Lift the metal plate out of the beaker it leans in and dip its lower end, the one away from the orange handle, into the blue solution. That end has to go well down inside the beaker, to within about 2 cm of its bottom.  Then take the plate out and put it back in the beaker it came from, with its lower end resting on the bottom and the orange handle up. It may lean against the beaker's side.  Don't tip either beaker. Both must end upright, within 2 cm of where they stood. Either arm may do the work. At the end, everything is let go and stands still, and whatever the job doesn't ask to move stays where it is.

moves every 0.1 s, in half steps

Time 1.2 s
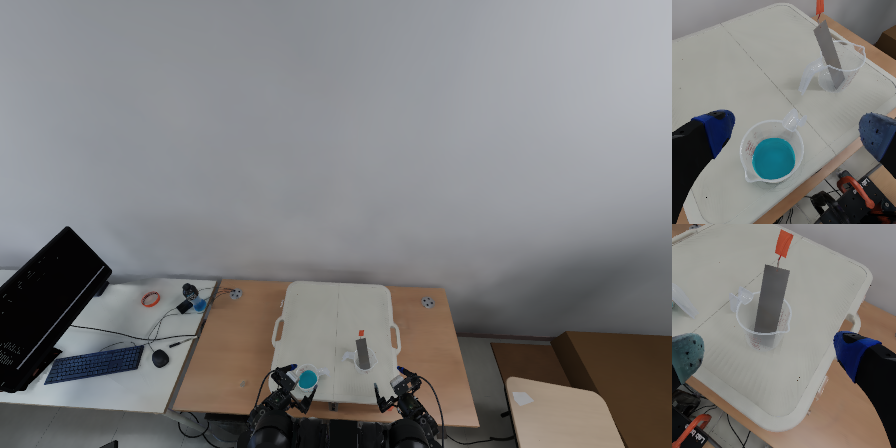C545 R546771330458540582585486551093e567735236 L477769329560539570576500435093e434732242

R490498516494512503462 L476498499500496500500
R479496533490526507462 L453498493500494500500
R454486561489540517477 L421496489499490501500
R442484578485550521495 L400498485496488501500e460438492
R427482605487550521500 L390500483496486504500e456434496
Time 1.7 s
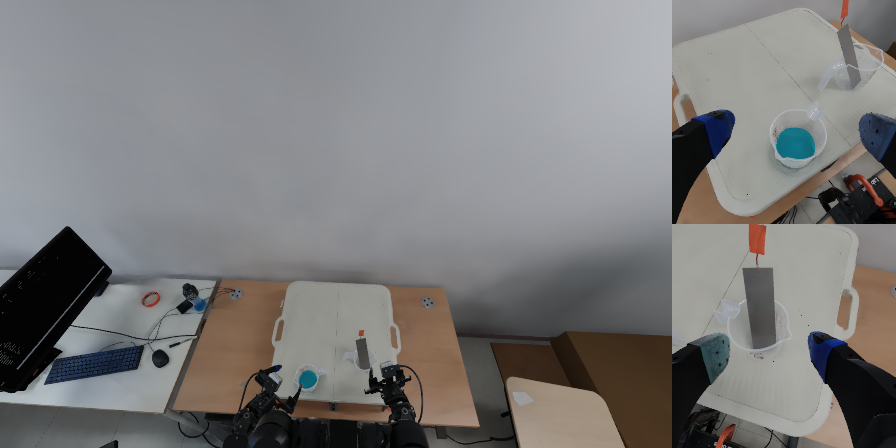C545 R540774340482551584598498522056e557745243 L461766328555537575581500441093e430725240

R421486625490548518500 L390502481494488506500
R434498618497526514500 L408502485496490504500
R452508599501508510500e486522608 L425502488496490504500
R485510555e513508561 L460504492496494501500e486478503
R496502521 L484506496e487484507
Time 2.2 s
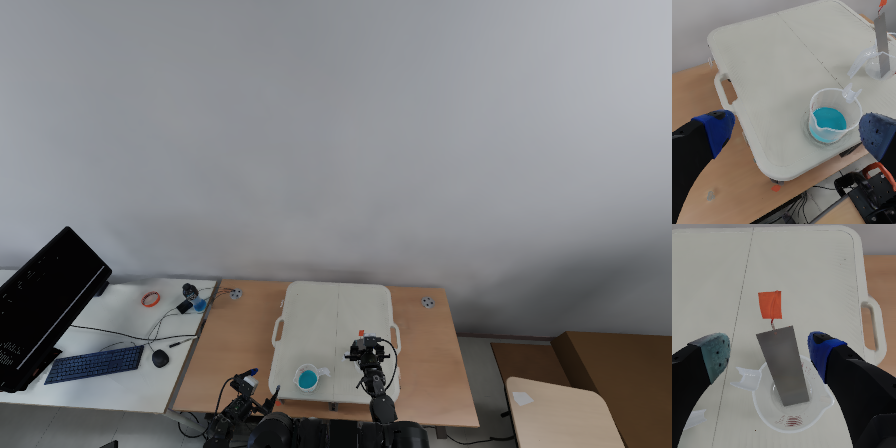C545 R529775361493554584600506505055e545755266 L444765326548539579585501447093e426717239

R500496506 L499506496
L500506494
L499506496
L499506496
L500504497
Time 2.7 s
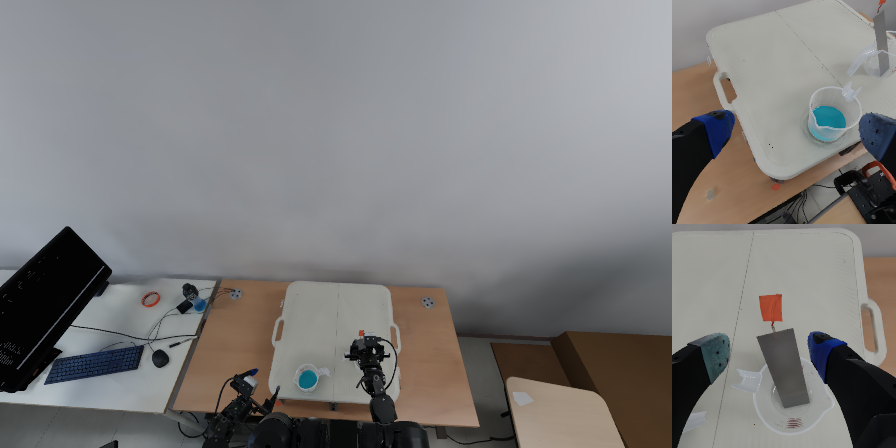C545 R529775361493554584600506505055e545755266 L444766326548539578585500447093e426716239

hold
hold
hold
R499514521499500499484
R496526541500500497484
R495530551500500500492
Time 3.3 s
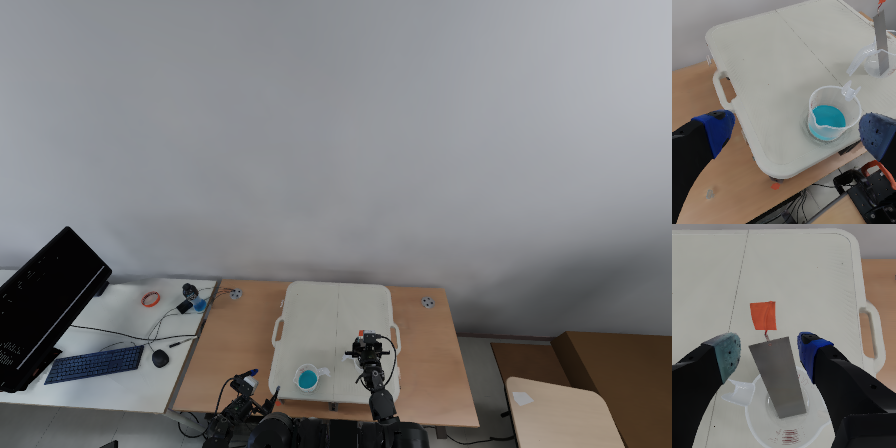C545 R530778366494554584600504504040e545755270 L444766326548539578585500447093e426716239

R492528548e511496551
R494520537e520496542
R500514528
R501506516
R499502504
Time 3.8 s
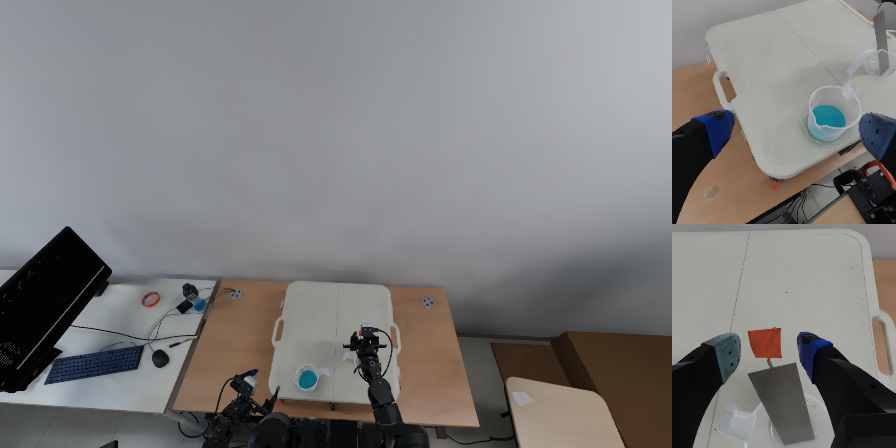C545 R528782373493554584600506504040e546755277 L444766326548539578585500447093e426716239

hold
hold
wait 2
R499498501500500500460
R499498501500500500460
R499498501501500499475
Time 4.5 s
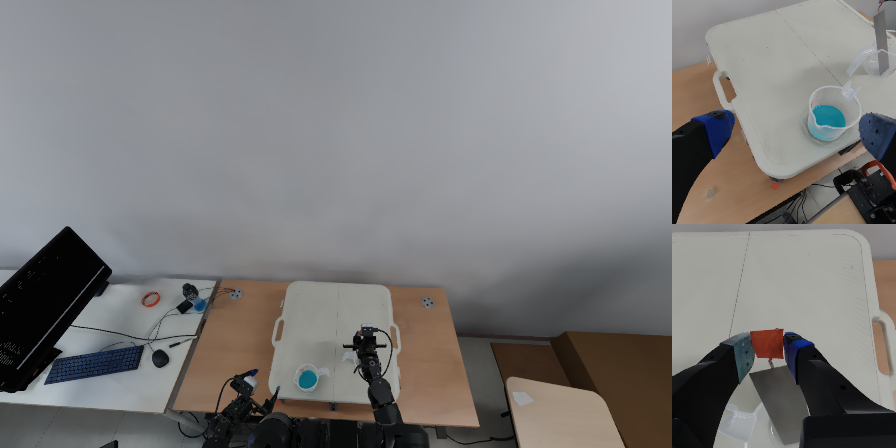C545 R528782373493554584600506504020e546755277 L444766326548539578585500447093e426716239

R499500501501500499481
R500500500500500500481
R503500500500500500481
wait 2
R497482500501498501490
R496462499506494503490
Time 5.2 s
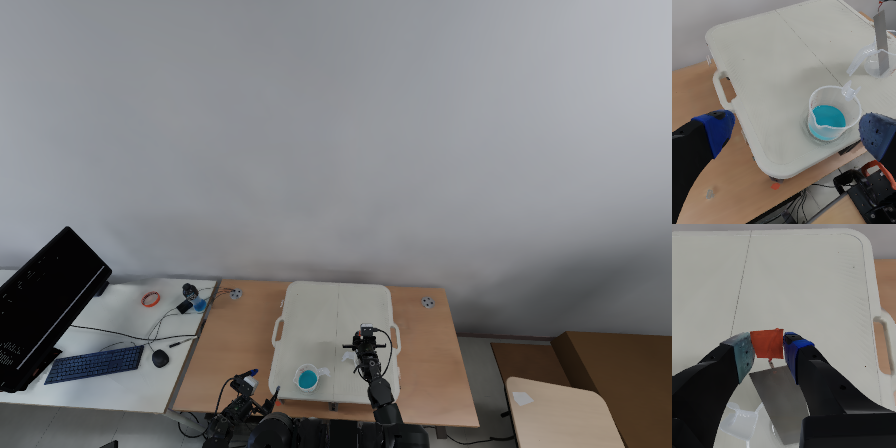C545 R528781373492553584600506505020e547755277 L444766326548539578585500447093e426716239

R493418496514488508490
R491390492520482511490
R494372480524480513490e544494487
R494370469524480513490e544492487
R455402449524478513490
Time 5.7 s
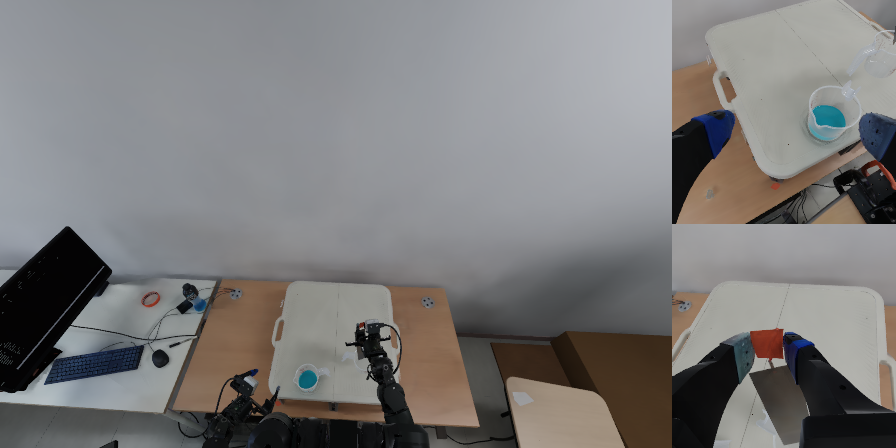C545 R525753369474536590597514522019e553754274 L444766326548539578585500447093e426716239

R412434435526478514490
R384472421521474515490
R379482417523472517490
R381494416523472517490
R379500414521472518490
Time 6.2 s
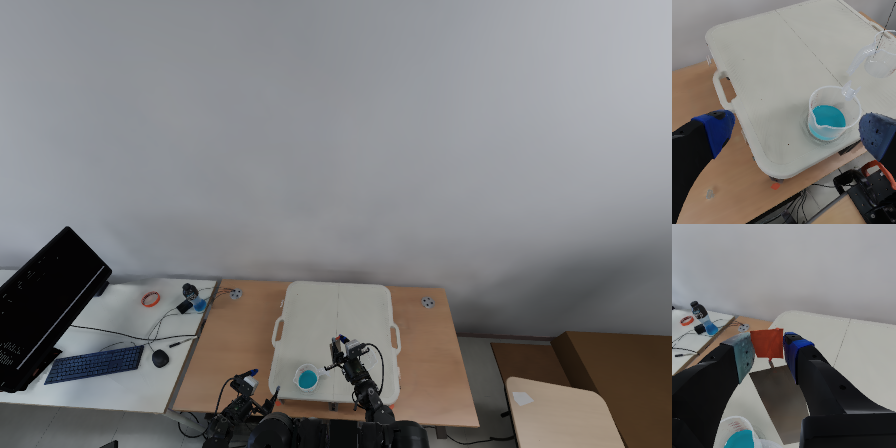C545 R498744351452509587587517546019e550754262 L444766326548539578585500447093e426716239

R381510418520474517490
R384520421517476514490
R406532444506484508490e483500497
R426540466497492503490e482504510
R462524487
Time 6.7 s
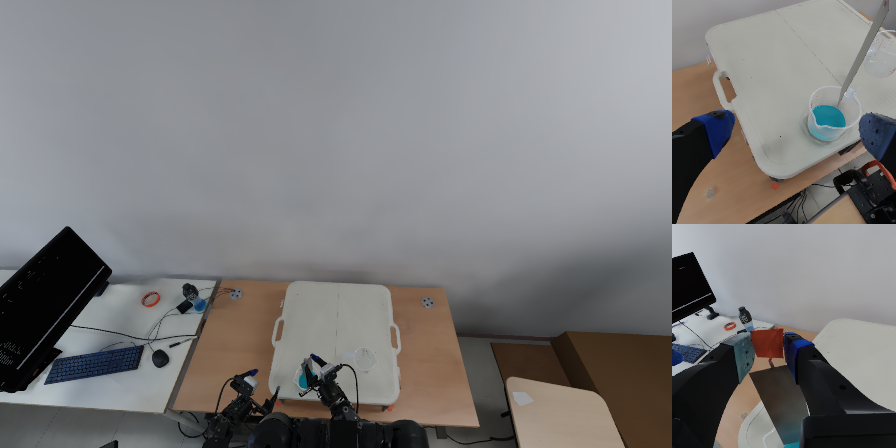C545 R477749338441498581579519558020e546754258 L444766326548539578585500447093e426716239

R484504496
R500500500500500500490
R500500500
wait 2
R486510497501482501490
R470520493500464503490
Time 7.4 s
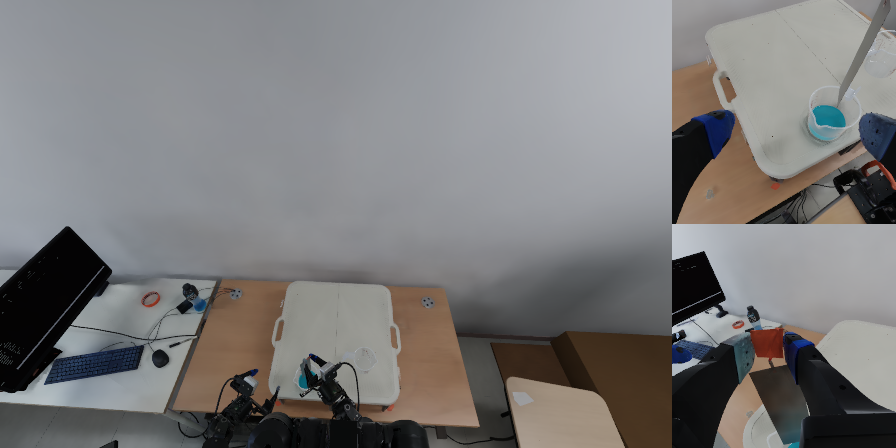C545 R475749337434497575573520565020e547754260 L444766326548539578585500447093e426716239

R484550501501456501490
R499568504503454500490
R510592510501476496490
R509594511501494496490
R501576501
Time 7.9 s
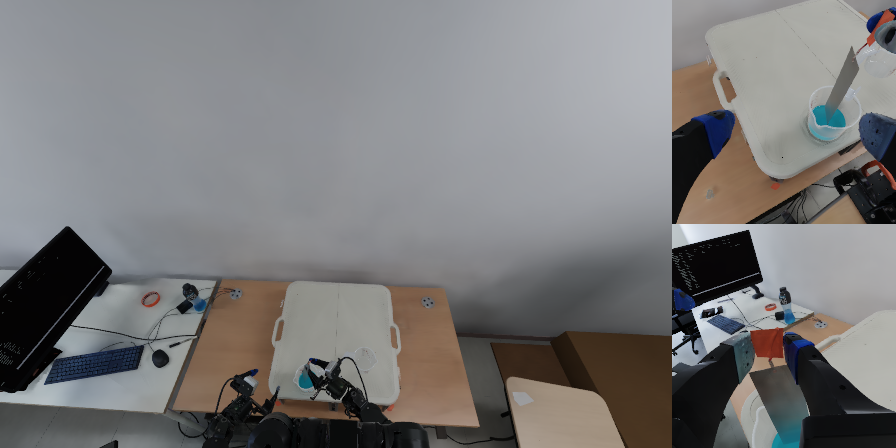C545 R475768338418497558556519581020e552754269 L444766326548539578585500447093e426716239

R496552496
R497520500
R497506500
hold
R497498497
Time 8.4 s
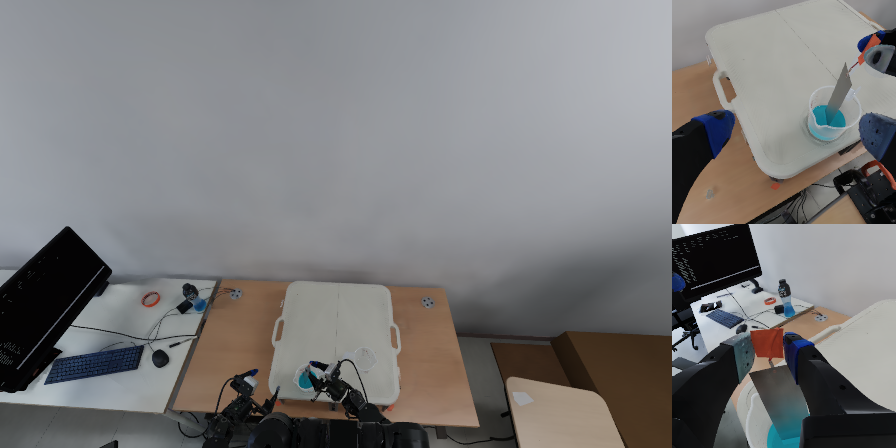C545 R474772338418497557556519581020e551754270 L444766326548539578585500447093e426716239

R497498497
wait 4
R500466500
R500434500
R503388503
R504368504500504503490
R548394528494518497490
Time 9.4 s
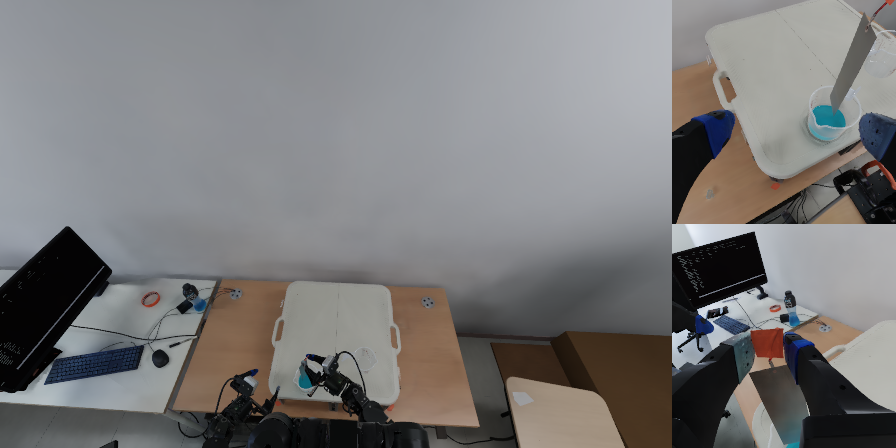C545 R474751339418498557556519581020e553754269 L444766326548539578585500447093e426716239

R589428549489528492490
R619472565484534484490
R623488566486534486490
R628498567486534486490
R629502569486534483490
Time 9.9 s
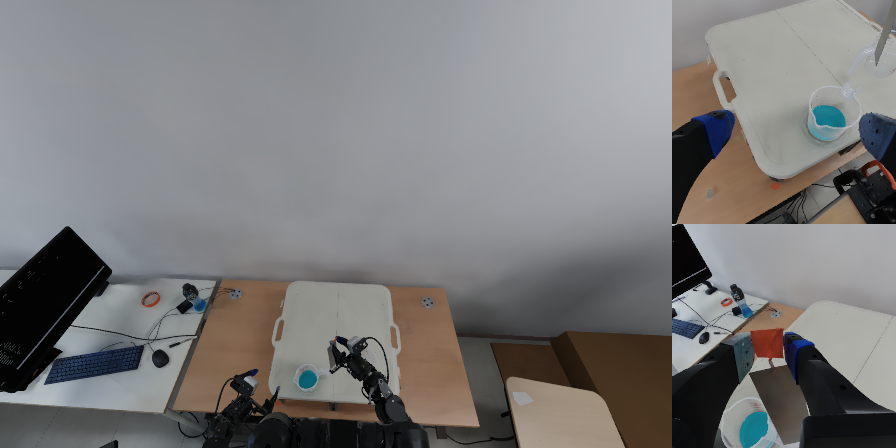C545 R501747353437516576577522559020e561752269 L444766326548539578585500447093e426716239

R630508570486532483490
R629514569487532484490
R603526558490528487490e509496514
R575536541490522490490e500500508
R537526520493510496490
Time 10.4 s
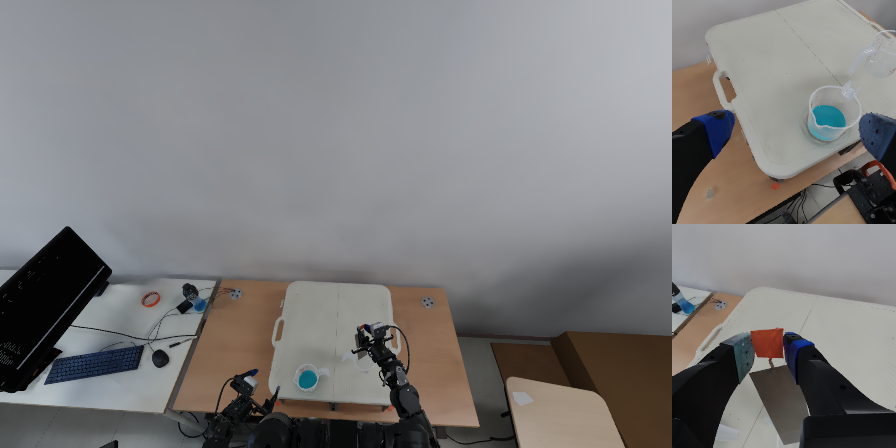C545 R525752366457530585590518540020e565750273 L444766326548539578585500447093e426716239

R516508507
R506500503
R506500503
R504500501
R504500501
R504500501
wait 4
R499524507496508496490
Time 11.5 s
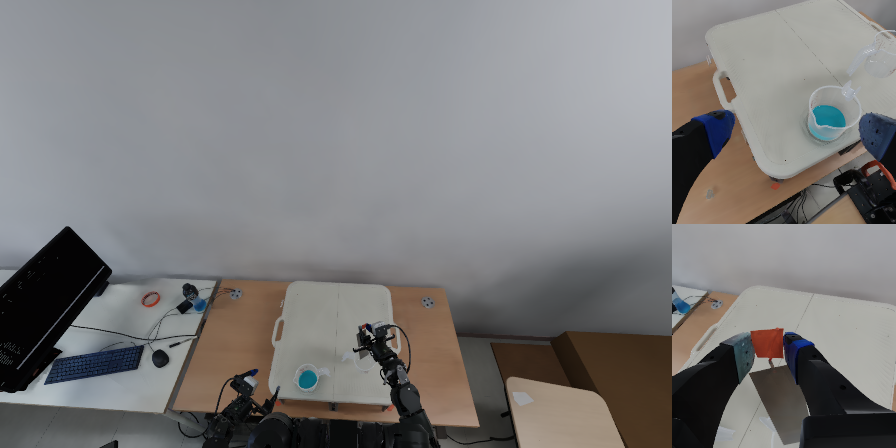C545 R527753367459531586591517538020e564750273 L444766326548539578585500447093e426716239

R500548514491516492490
R494576517486522489490
R493588521484526487490
R494588517484526487490
R497580511486524489490
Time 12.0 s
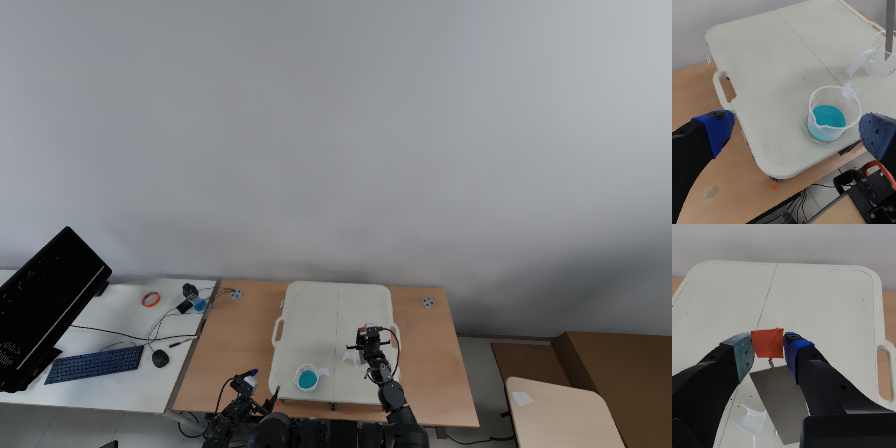C545 R528772372482545588598510516020e557753276 L444766326548539578585500447093e426716239

R499560504489518492490
R500542500491512494490
R503526500496508496490
R503520500499506496490
R499510499
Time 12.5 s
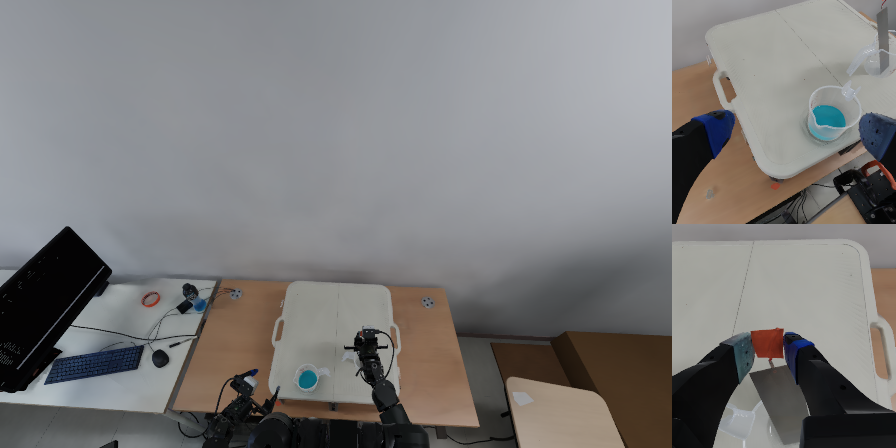C545 R529781372492550586600506506020e553754277 L444766326548539578585500447093e426716239

R496502499
hold
hold
hold
hold
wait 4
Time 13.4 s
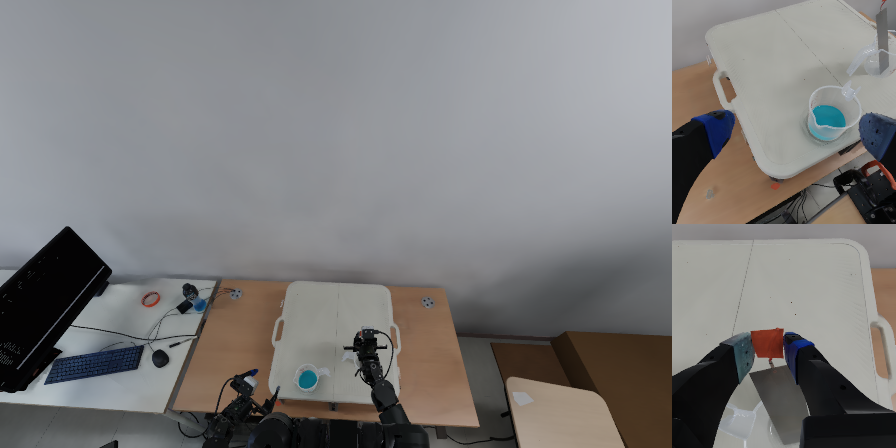C545 R529781372492550586600506506020e552754277 L444766326548539578585500447093e426716239

R500500500500500500536
R500500500500500500536
R500500500499500499529
R500500500499500499509
hold
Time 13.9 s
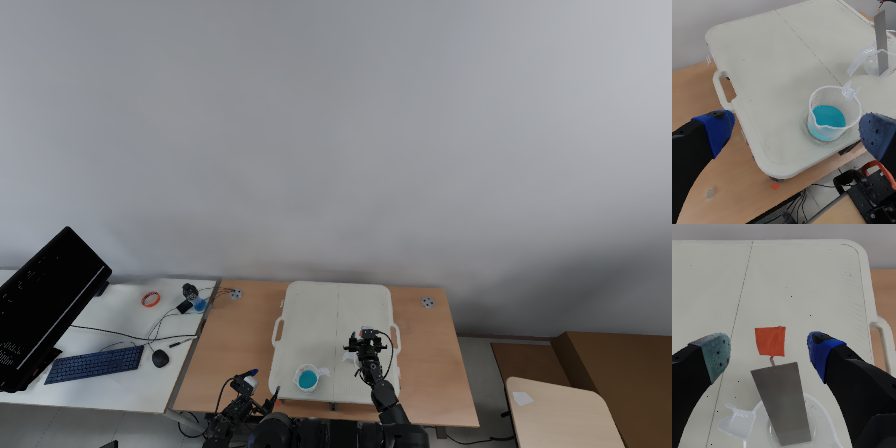C545 R529781372492550586600505506055e553754276 L444766326548539578585500447093e426716239

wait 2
R501492487
R503484475
R503466449
R508458426
R507454428
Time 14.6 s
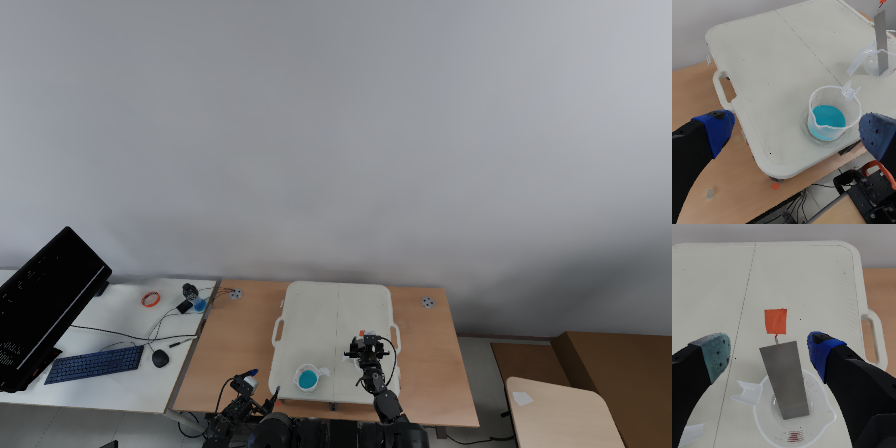C545 R529773362493550587600506505055e556754270 L444766326548539578585500447093e426716239

R504458439
R503478466
R500494486e494500483
R503504494e493502490
R503506497
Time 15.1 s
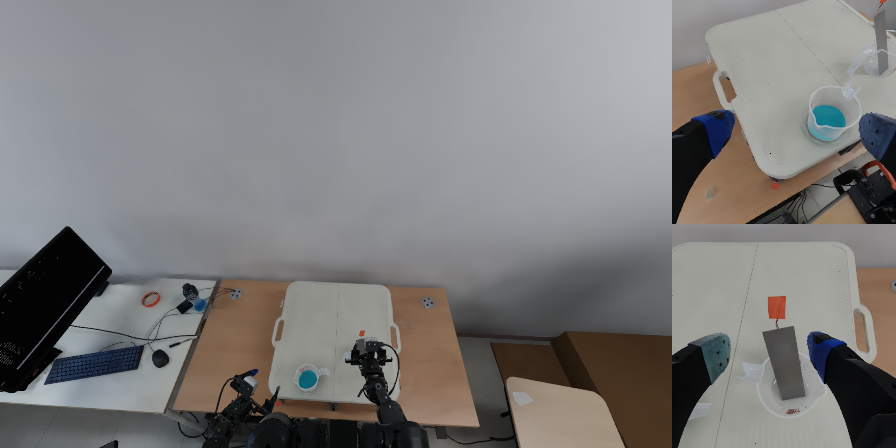C545 R530768356493549587600505506055e558753264 L444766326548539578585500447093e426716239

hold
hold
hold
hold
hold
hold
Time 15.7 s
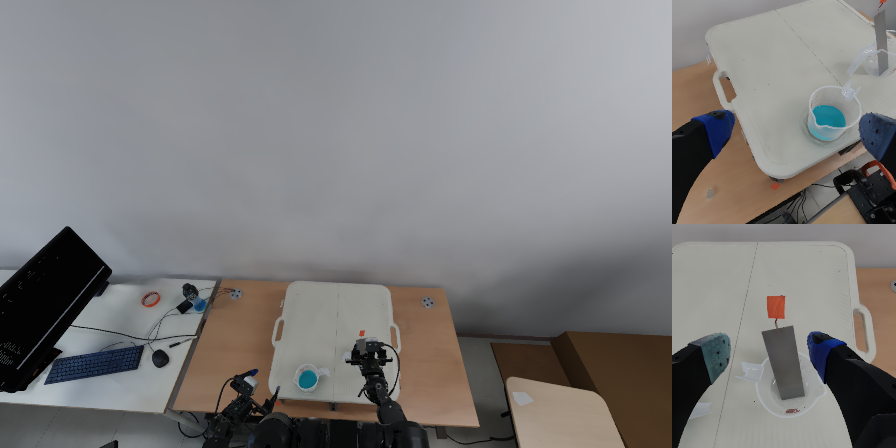C545 R530769356493550587600505506055e558753264 L444766326548539578585500447093e426716239

hold
hold
hold
hold
hold
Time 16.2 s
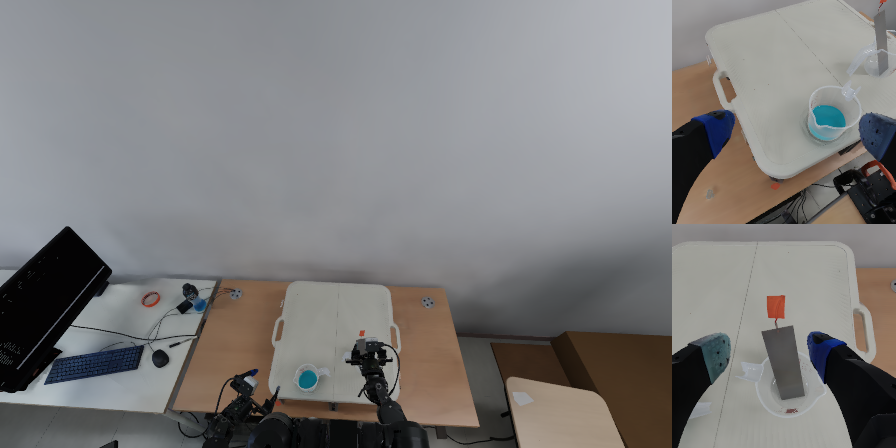C545 R530769356493550587600505506055e558753264 L444766326548539578585500447093e426716239

hold
hold
hold
hold
hold
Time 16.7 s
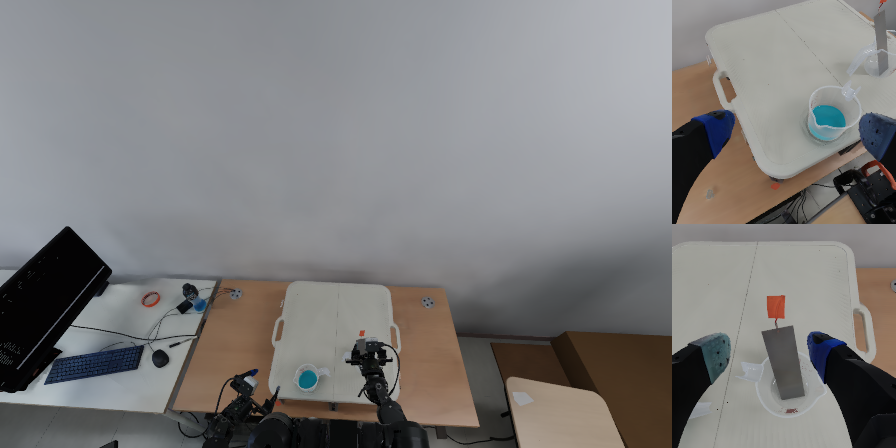C545 R530769356492550587600505506055e558753264 L444766326548539578585500447093e426716239

done
